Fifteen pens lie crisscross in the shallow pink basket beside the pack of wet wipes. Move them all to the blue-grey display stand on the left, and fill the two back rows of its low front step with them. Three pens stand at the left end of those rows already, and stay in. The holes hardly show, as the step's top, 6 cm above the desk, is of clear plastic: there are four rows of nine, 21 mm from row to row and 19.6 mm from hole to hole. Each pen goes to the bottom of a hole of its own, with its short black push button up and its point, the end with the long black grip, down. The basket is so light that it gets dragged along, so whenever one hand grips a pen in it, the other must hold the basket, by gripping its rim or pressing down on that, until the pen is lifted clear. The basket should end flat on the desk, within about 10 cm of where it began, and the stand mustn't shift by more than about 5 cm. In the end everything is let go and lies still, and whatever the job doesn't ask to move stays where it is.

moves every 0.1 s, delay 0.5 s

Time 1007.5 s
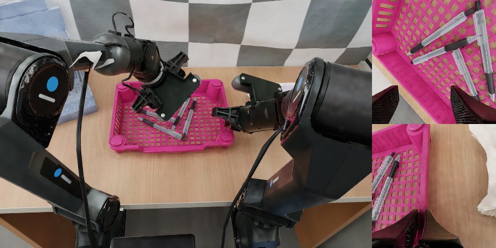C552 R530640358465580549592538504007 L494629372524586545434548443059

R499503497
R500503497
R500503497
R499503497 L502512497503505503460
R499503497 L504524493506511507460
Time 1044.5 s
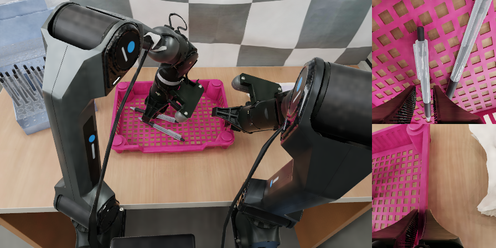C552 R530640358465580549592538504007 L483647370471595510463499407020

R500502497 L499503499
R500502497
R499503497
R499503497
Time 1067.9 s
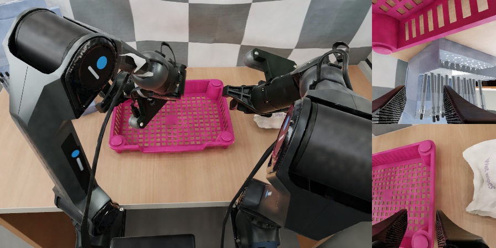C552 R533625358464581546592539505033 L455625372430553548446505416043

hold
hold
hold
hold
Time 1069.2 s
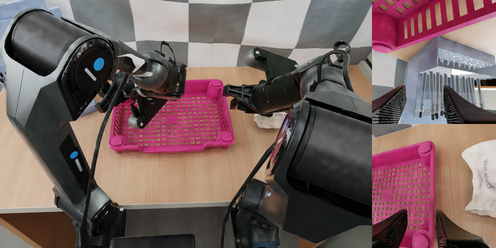C552 R534624358464581547592539504033 L455624372429553547447504416043

done
